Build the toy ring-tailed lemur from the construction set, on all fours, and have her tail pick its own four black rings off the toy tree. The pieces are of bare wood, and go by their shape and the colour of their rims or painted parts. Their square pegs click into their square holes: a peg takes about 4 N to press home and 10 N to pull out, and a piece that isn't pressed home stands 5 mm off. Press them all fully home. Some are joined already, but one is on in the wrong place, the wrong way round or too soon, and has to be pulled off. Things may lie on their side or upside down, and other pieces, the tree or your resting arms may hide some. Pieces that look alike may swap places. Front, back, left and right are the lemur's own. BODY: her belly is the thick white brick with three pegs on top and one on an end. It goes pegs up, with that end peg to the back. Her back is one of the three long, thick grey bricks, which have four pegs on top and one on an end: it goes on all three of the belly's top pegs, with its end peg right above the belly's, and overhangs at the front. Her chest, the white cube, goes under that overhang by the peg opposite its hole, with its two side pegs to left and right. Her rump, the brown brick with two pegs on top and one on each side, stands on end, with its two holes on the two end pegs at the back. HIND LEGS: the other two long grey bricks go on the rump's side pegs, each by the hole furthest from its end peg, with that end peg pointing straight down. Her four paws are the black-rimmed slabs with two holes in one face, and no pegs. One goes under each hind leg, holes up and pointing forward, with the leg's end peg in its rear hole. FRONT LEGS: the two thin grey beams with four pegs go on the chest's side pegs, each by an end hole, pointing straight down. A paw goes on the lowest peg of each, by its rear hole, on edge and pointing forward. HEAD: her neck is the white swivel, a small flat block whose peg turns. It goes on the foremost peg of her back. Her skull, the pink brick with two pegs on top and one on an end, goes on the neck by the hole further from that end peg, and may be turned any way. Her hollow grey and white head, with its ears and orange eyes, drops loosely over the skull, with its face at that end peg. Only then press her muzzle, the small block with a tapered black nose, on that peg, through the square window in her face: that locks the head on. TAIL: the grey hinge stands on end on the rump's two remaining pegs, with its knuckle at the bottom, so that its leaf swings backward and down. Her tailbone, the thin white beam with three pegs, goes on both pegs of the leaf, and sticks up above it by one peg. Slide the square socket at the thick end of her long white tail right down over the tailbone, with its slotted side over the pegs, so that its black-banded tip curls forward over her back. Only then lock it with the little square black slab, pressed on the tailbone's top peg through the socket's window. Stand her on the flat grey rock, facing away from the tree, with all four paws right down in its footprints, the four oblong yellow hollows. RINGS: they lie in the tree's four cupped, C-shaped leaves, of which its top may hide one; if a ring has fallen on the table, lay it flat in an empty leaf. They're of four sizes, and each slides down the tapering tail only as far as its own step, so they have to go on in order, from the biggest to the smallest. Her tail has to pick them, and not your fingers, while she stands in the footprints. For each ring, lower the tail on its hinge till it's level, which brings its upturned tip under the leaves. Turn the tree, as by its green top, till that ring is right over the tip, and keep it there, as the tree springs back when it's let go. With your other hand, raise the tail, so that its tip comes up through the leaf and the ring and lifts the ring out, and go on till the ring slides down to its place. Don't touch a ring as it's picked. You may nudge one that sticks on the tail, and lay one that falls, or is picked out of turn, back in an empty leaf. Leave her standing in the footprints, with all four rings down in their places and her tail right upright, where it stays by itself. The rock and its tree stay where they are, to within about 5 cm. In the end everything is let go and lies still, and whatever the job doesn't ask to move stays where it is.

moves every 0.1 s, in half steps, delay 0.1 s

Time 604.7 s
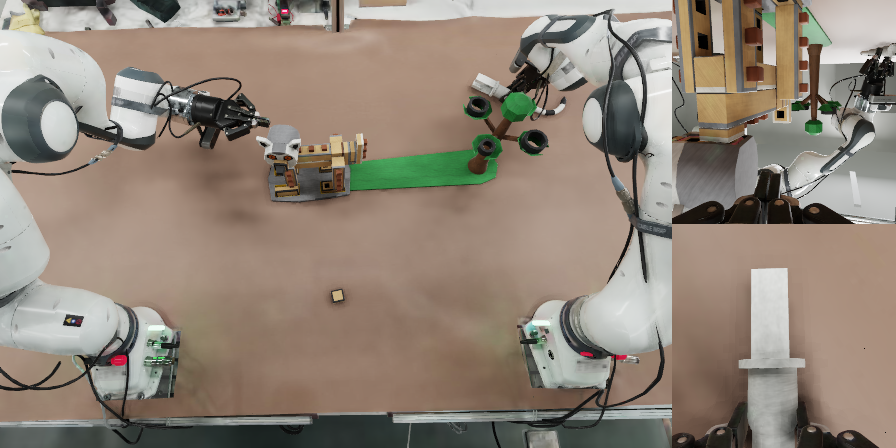C570 R629758446471594521547495588035e624628338 L459710390598500479521500598001e381619327

R484398502502494495490
R453378504507484489490
R425370504511478483490
R387372505516468475490
